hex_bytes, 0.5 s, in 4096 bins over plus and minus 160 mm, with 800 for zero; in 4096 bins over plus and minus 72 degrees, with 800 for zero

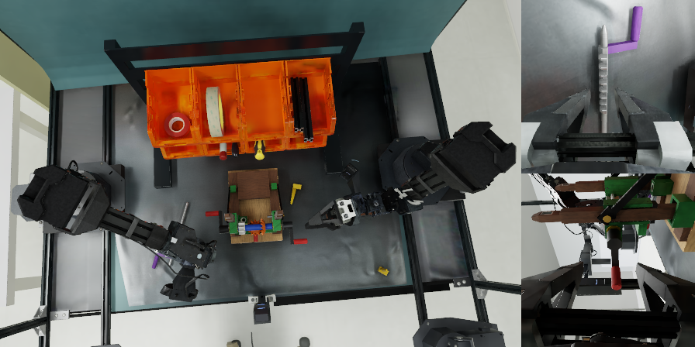R 126 896 78, -97 2 -25, 3 100 -5, 55. L -230 1002 22, -46 88 11, -86 -47 19, 25. Camera 1043, 0 98 22, 100 0 0

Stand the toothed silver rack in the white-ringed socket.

80080080080080080003A8078038F880080080095B
